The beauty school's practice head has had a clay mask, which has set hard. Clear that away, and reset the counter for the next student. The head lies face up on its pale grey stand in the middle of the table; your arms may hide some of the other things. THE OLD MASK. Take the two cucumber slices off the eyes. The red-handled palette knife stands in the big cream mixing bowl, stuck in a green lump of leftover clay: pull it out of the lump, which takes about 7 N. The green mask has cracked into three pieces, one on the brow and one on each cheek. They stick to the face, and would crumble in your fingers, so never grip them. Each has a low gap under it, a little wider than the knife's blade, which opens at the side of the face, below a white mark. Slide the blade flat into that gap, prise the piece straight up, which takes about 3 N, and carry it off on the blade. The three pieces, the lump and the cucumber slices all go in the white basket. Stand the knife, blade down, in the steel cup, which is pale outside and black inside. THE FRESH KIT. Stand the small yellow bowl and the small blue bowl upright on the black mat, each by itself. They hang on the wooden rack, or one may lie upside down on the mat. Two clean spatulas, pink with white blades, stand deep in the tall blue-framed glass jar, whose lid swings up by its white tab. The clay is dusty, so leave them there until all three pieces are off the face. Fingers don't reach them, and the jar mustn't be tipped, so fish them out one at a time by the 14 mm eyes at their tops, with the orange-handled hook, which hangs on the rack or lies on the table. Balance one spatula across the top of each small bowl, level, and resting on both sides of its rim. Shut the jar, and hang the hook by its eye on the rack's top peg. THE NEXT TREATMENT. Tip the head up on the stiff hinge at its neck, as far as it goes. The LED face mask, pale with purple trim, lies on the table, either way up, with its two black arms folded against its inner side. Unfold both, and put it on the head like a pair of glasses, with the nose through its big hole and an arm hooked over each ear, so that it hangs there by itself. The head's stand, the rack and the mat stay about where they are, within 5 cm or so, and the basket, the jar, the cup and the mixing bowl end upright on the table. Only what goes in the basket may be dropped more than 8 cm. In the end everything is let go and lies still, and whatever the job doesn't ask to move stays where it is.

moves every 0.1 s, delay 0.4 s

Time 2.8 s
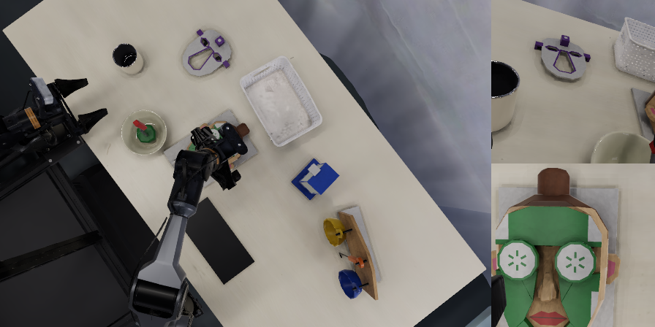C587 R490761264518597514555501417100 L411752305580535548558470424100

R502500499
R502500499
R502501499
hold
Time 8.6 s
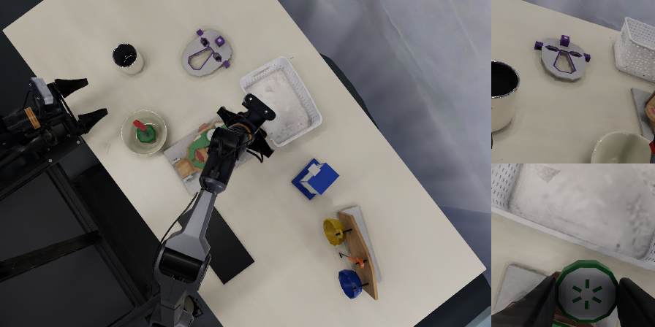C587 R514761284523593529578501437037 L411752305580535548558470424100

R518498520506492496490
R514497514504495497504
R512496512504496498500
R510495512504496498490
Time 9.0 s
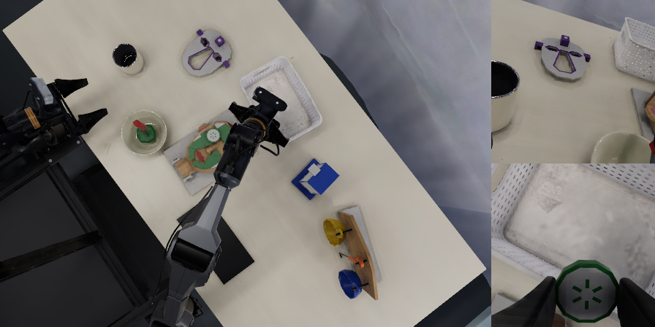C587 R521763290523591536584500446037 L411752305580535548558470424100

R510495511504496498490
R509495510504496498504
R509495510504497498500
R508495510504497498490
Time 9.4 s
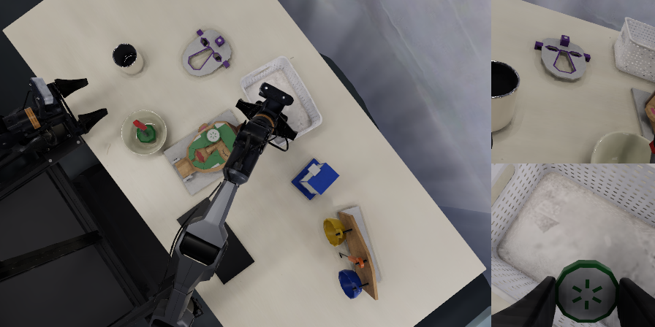C587 R525765294522589539587500450037 L411752305580535548558470424100

R508494510504497497490
R507494509503498498504
R506493507503499498500
R504492505503499499490
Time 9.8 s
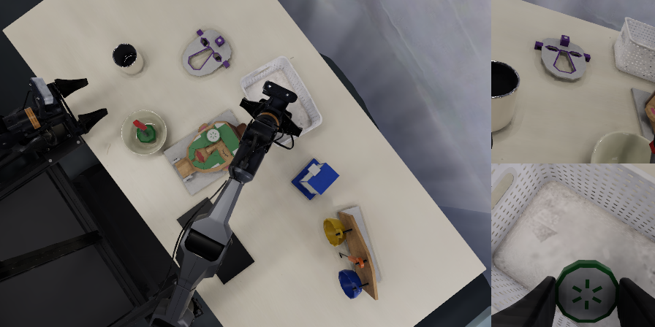C587 R528766296521589541589500454037 L411752305580535548558470424100

R502493503
R501493503502500499504
R501493503
R501493503502500499490
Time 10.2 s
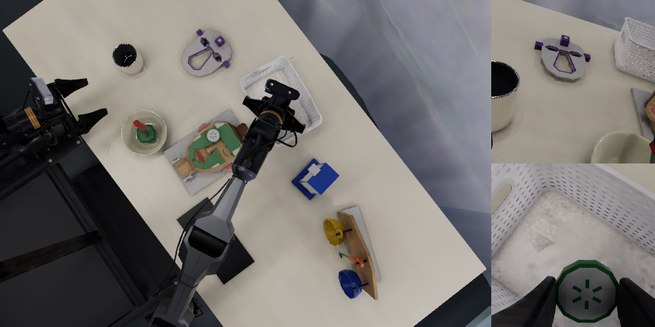C587 R529767298522588543590500456037 L411752305580535548558470424100

R501493503
R501494503501500499504
R501495502
R500499500500500500490
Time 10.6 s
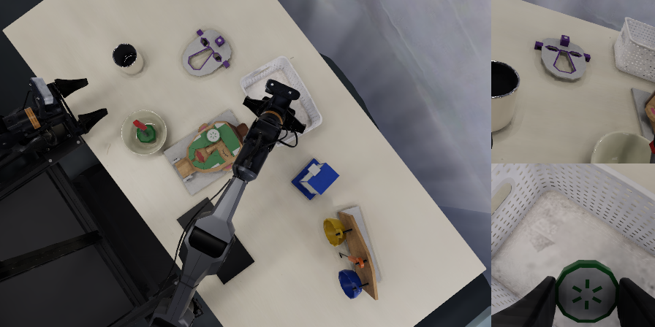C587 R529766298521588543590500456037 L411752305580535548558470424100

R499503498
R498504498499500501504
R499503498
R499503498499500500490
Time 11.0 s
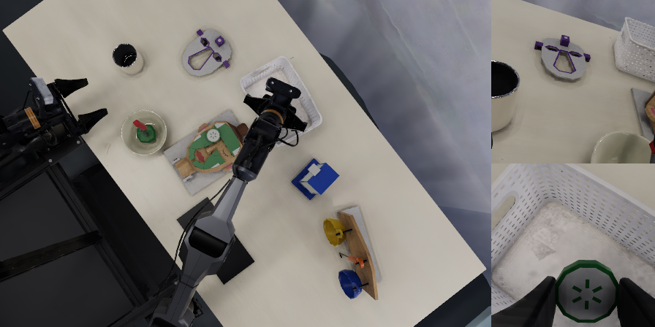C587 R530764299522586545590500456037 L411752305580535548558470424100

hold
R499501499500500500504
R500498501
R500497501
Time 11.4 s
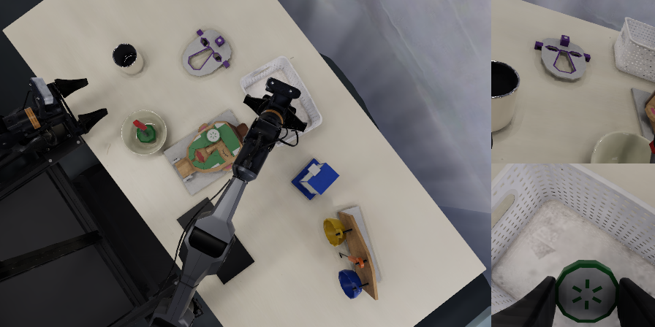C587 R530765299522587545590500456037 L411752305580535548558470424100

R500495502501500500490
R500496502
R500496501501500500504
hold
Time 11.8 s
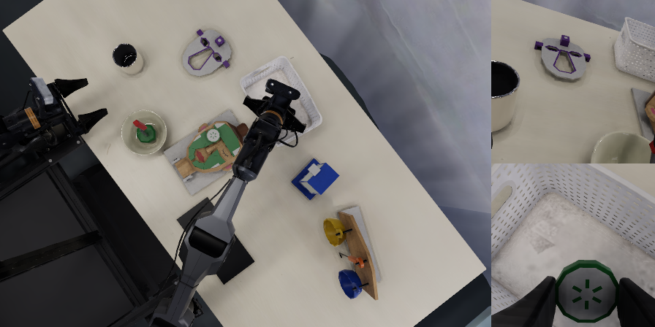C587 R530766298521587544590500456037 L411752305580535548558470424100

R500499500500500500490
hold
R500499500500500500504
L500500499499501501500
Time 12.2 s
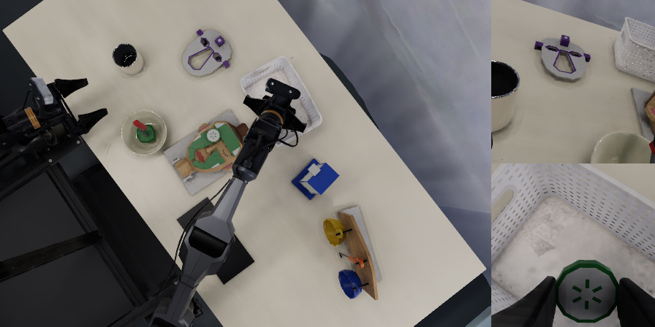C587 R530765298522587544590500456037 L411752305580535548558470424100

R500499500500500500490 L501499495497502502500
L503497491493504504500
R500500500500500500504 L505495486490507508500
L507492482487508510500
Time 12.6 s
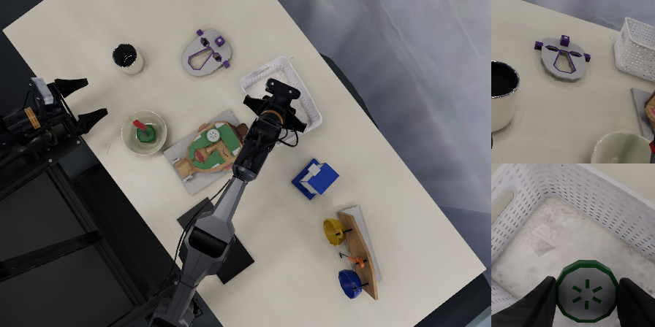C587 R530765298522587544590500456037 L412752304581535548558470424100

R500501500500500500490 L507491481485509513500
L508491480485508517500
R500500500500500500504 L509490481486507519500
L511490482488505521500
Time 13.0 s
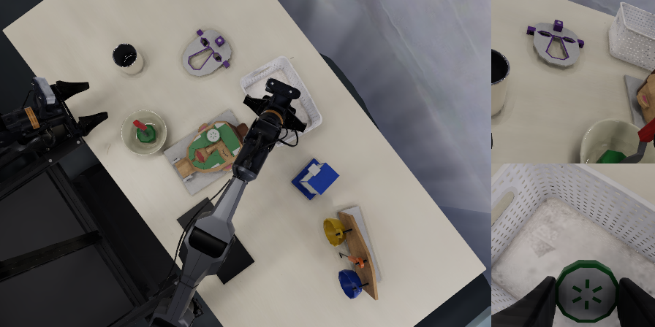C587 R530765299522587545590500456037 L413752301580544541556468424100

L513490485491502521500
R500500500500500500490 L517489488495499521500
L520489490499497520500
R500500500500500500504 L523490488502496517500
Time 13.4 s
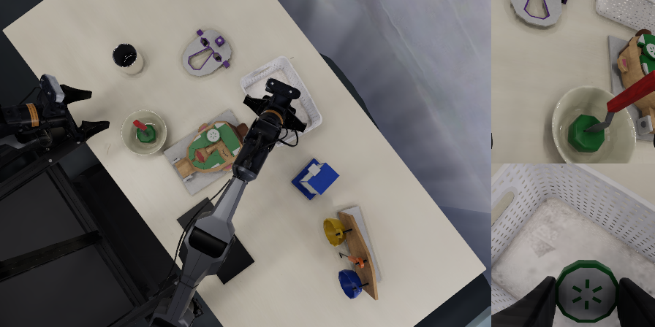C587 R530765299522587545590500456037 L415749295573564523555465424100

L524490487505495514500
L525491487506495511500
R500500500500500500490 L523492487507495509500
L521493487507495506500
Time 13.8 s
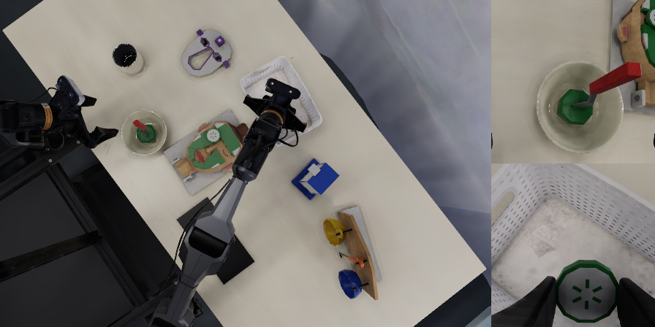C587 R530765299522587545590500456037 L422746289554582518562476425100

R500501500500500500504 L516494489506496504500
L511496494505497502500
R500500500500500500490 L505498498503498501500
L502498500
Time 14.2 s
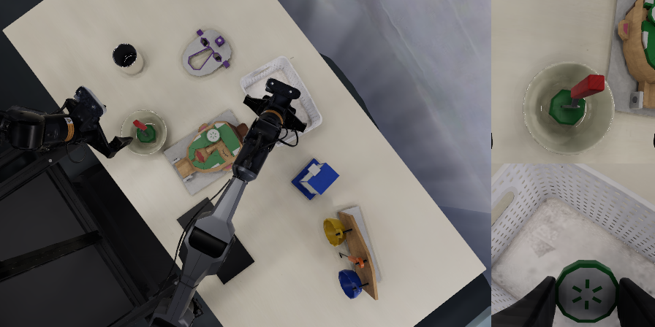C587 R530765299522587545590500456037 L430743284543586526567488427100

R500500500500500500504 L501498500
L502498500
R500500500500500500490 L502498500
L501498501
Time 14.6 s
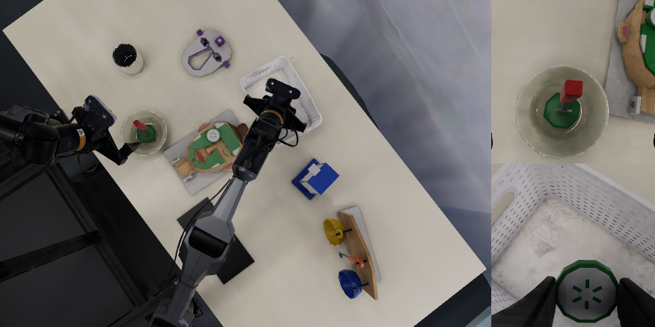C587 R530765299522587545590500456037 L432743282541586530569492428100

R500501500500500500504
hold
R500500500500500500490
hold
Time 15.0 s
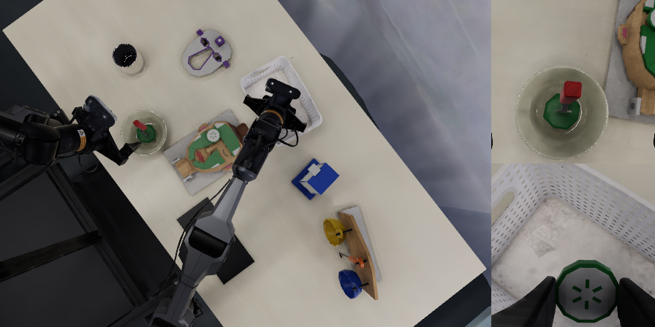C587 R530765299522587545590500456037 L433743282540586531569493428100

R500500500500500500517 L505510503502501502460
R500500500500500500517 L510519506503502504460
R500500500500500500511 L509517506503502503460
L508519507503502503474
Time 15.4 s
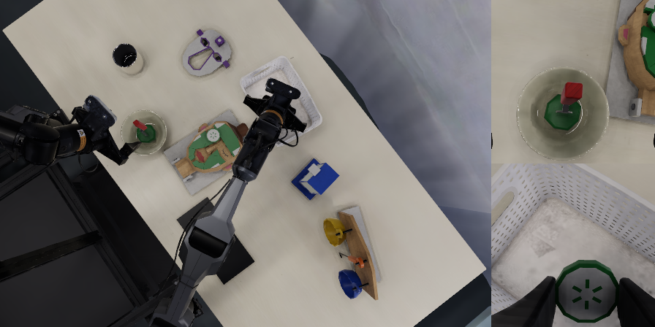C587 R530765299522587545590500456037 L433743283540586531569493428100

L508519507503502504487
L507519507502502504500
L506517507501502503500
L505515506
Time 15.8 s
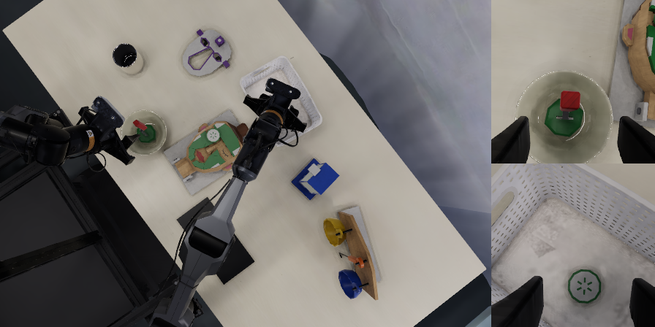C587 R530765299522587545590500456052 L435746284538587533569497428048

L504514505
L502511504
L501510504
L501510504
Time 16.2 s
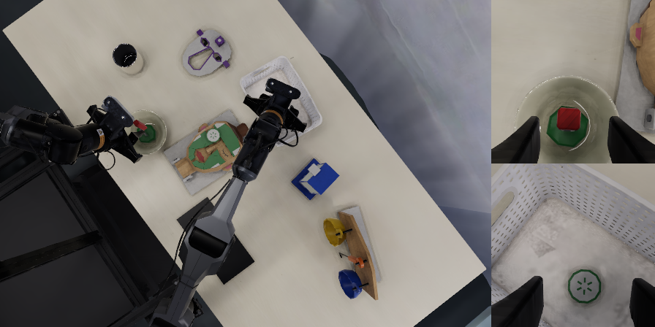C587 R530765299522587545590500456052 L438752286535587534568501427040

L502511504
L502511504
L501508503
L499506503
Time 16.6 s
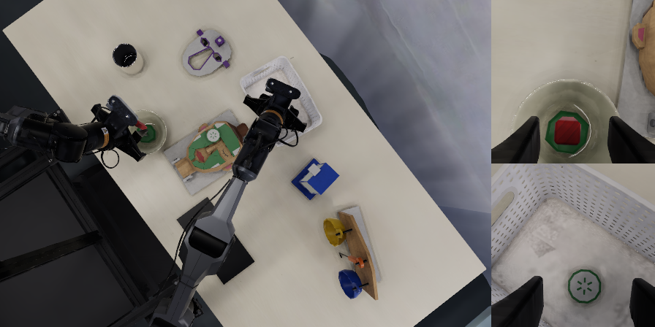C587 R530765299522587545590500456052 L439754286535587534568501427040

L498505502
L498504502
L498504502
L498504502
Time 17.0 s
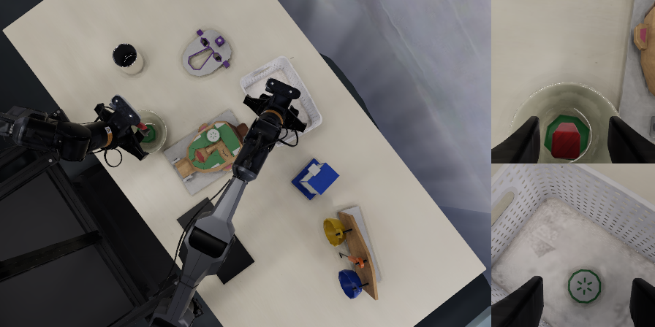C587 R530765299522587545590500456052 L440756287535587534568501426040

L499503501
hold
hold
hold
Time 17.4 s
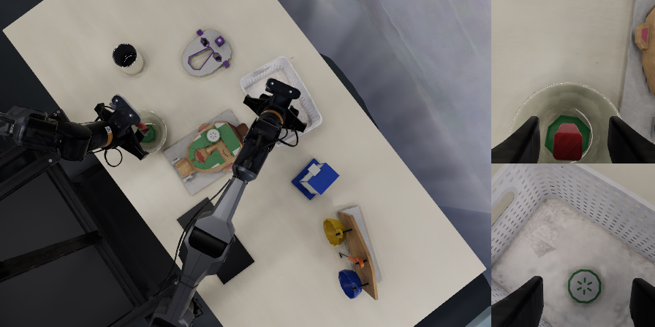C587 R530765299522587545590500456052 L440756287535587534568501427040

R507499500501502495487 L500500500501500500460
R513498500503503490487 L500500500501500500460
R518495502505502483493 L500500500500500500475
R520492504507501479500 L499500500500499500487
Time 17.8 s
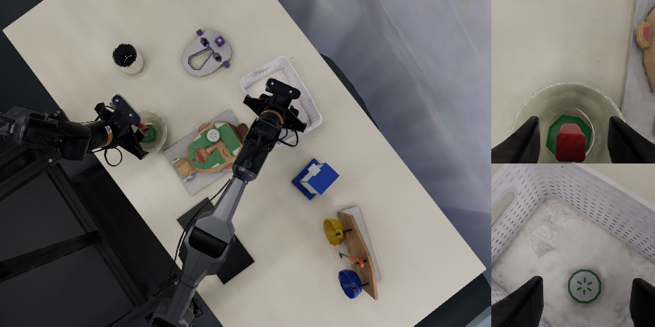C587 R530765299522587545590500456052 L440757287535587534567501426040

R512488507510497478500 L499500500500500500487
R505486510511493478500 L499500499500500500487
R492485512512488481500 L500499499500508500490
R483486514512485483500 L501498498500516500490
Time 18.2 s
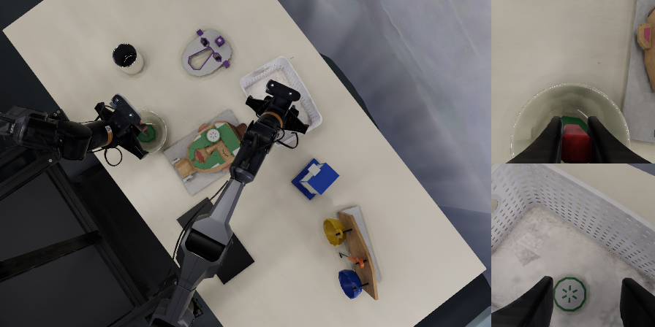C587 R534764298535581547588489454040 L440757288535587534567502426013

R472490513511481487500 L502497496500523500490
R464493512509479490500 L502496495500526500490
R458495508508478493500 L502496494499526500490
R456496506508479494500 L503496493499526499490
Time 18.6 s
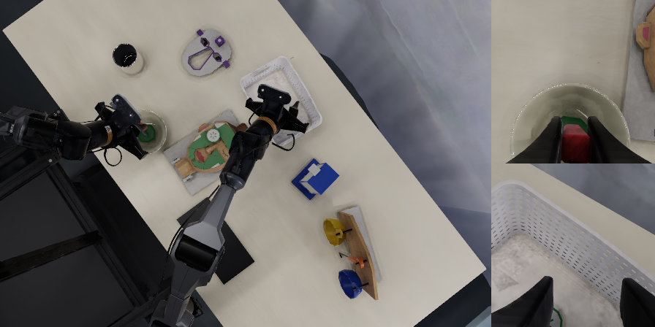C587 R534761300545568558588477459040 L440757288537587533564502423013

R455496503508479495500 L503496492498526499490
R455496501508480495500 L503496492498527498490
R455497498507481496500 L503496492498527498490
R455497496506481497500 L503496491498526498490
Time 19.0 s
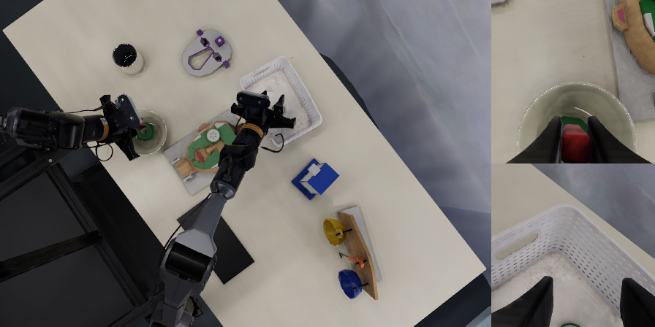C587 R522759304535556575593472477040 L440757287543588521538504407013

R456499494505482499500 L503496491498526498490
R455500492505482500500 L503496491498526498490
R455502490504483502500 L502496492499526498490
R455503488503483503500 L501497492499526498490
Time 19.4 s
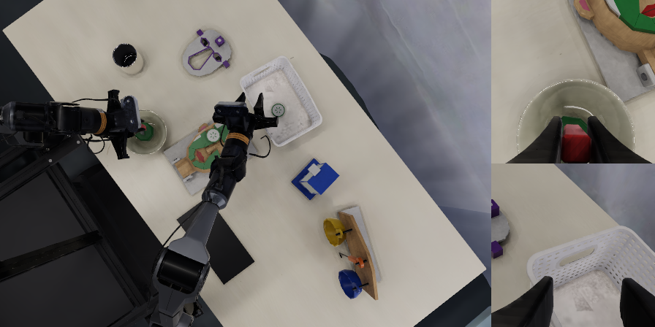C587 R510758304522550584595470492040 L441757285546588508512503401013

R456503487502484504500 L502496493498526498490
R456504485501484505500 L502496492498526499490
R457504483501484505500 L501496492498527499490
R457504482500484506500 L501496491498527499490
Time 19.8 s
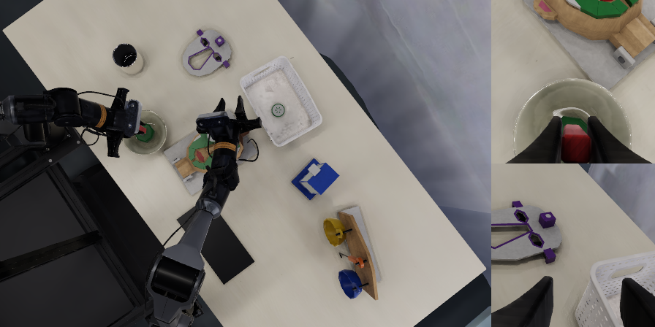C587 R495758301504545589595471510040 L441757282547588492480502402013

R458505480500485506500 L500497491498527499490
R459505479499485507500 L500498492498526499490
R459505477499485507500 L499499492497526500490
R460504476498485507500 L498500492497526500490
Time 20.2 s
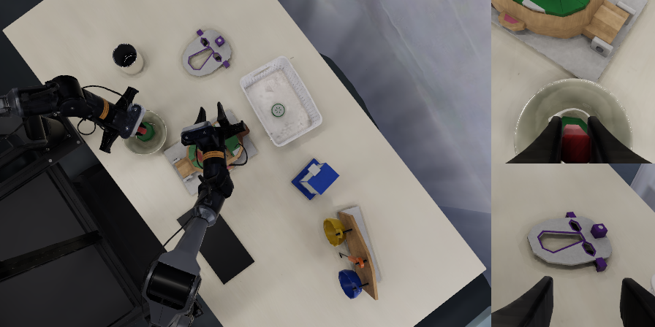C587 R482759296487544589593476526040 L440757281542588479453501412013

R461504474498486507500 L499499493497518500490
R461504474498486508500 L499499494497510500490
R463504473497486508500 L500499495497504500490
R466504474497487507500 L500499496497502501490
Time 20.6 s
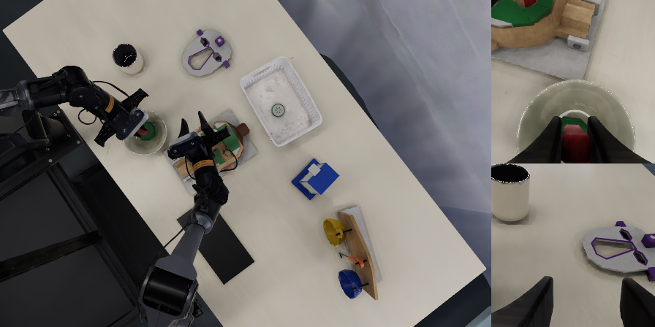C587 R470760290470543585590483540040 L440757279535588467430502429013

R473503479497490506500 L500499495
R478503482498492505500 L500499495
R482502484498493504500 L500500496
R483502485498494504500 L500500497
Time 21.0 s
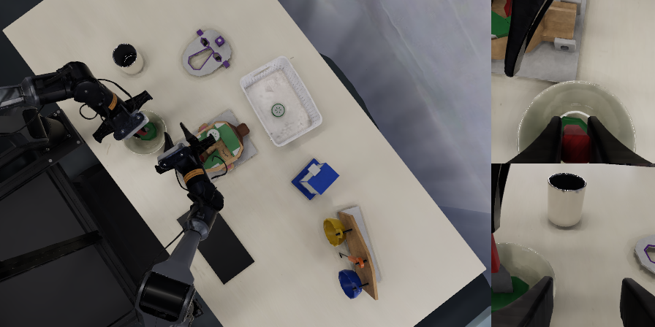C587 R459761282455542579585491553040 L440757279533588464424502435013

R485502487498494503500 L499500498
R487503489498495503500
R489503490498495503500
R491502492498497502500
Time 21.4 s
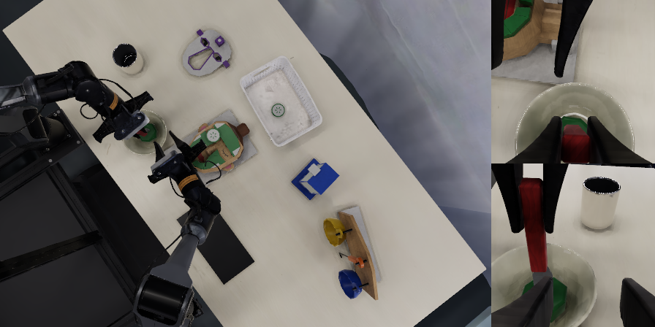C587 R453761278448541575581495558040 L440757278532587463424500436013

R491502492498497502500
R491502491498497502500
R490503491498496502500
R492503493499497502500
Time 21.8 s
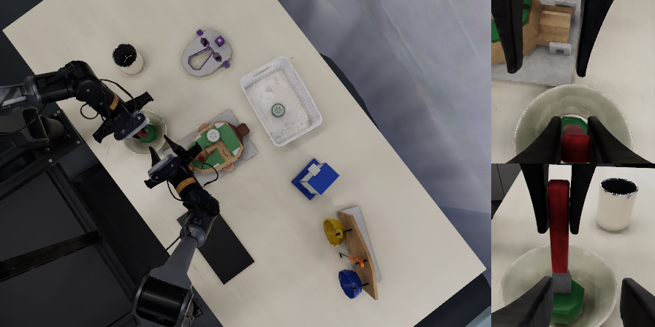C587 R451761276444540573579498561040 L440757278532587462423500436013

R494503495499497502500
R495502496
R496503496
R497503497
